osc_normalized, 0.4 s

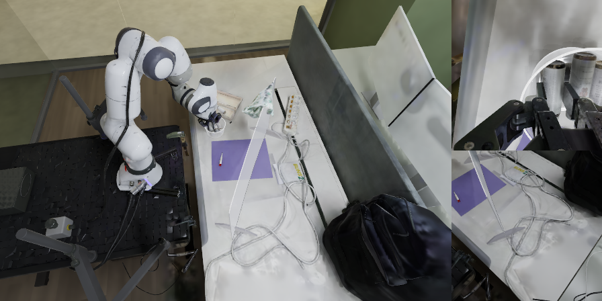R 351 255 53, -1 -1 -100, 98 22 -1, 26. Camera 290 -609 1185, 9 52 -85, 98 -17 0

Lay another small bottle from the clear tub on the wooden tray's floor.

[0.004, 0.000, 0.004, 0.000, 0.000, 0.000, 0.43]
